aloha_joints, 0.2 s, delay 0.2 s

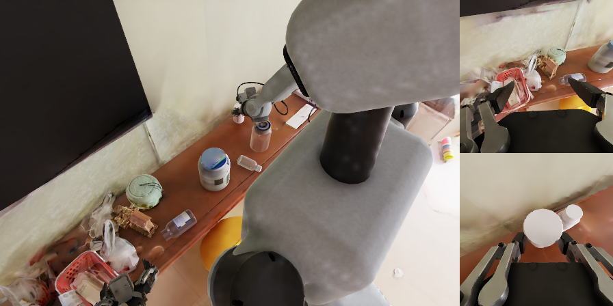R joints -157 -40 69 86 140 24 34, 555 -442 64, 55 -33 -77, -52 -85 -1, 53. L joints 119 -73 -71 -134 -24 27 34, 293 343 249, 78 -19 -59, -24 -97 0, 100. Camera -14 269 995, 39 -44 -81, -75 -66 0
[2.085, -1.279, -1.244, -2.338, -0.426, 0.469, 0.592, 1.00, -2.732, -0.691, 1.200, 1.502, 2.439, 0.415, 0.594, 0.53]

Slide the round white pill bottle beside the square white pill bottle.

[2.085, -1.279, -1.244, -2.338, -0.426, 0.469, 0.592, 1.00, -2.765, -0.725, 1.208, 1.463, 2.468, 0.438, 0.602, 0.13]
